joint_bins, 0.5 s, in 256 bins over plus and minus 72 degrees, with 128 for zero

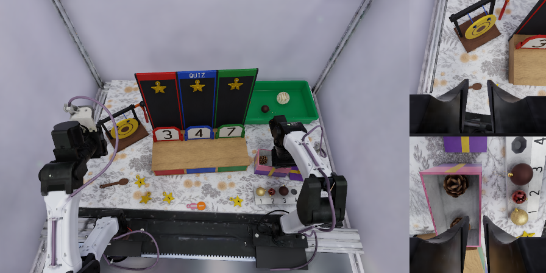R joints 6 89 67 -72 22 102, 259 -304 117, 0 -37 -93, -100 8 -3, 22. L joints 6 49 71 -58 -1 -1, 226 338 304, 81 12 -58, 14 -99 -1, 28. Camera -148 -20 999, 51 1 -86, 4 -100 1

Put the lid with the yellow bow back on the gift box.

103 129 137 129 128 102 98 128 128 128 128 128 128 85
